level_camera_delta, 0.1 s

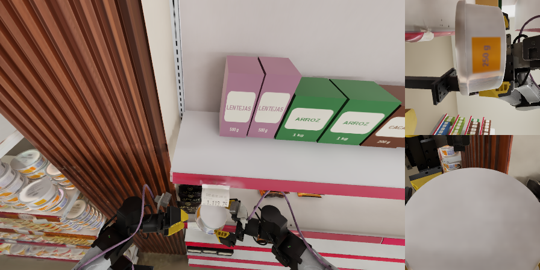R 86 655 223, -91 25 33, 34 3 94, 93. L -52 643 207, 97 19 11, 20 -98 -3, 91. Camera 852, 2 71 71, 100 -3 0

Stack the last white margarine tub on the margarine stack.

R499502496500497500489 L501499503501499500501
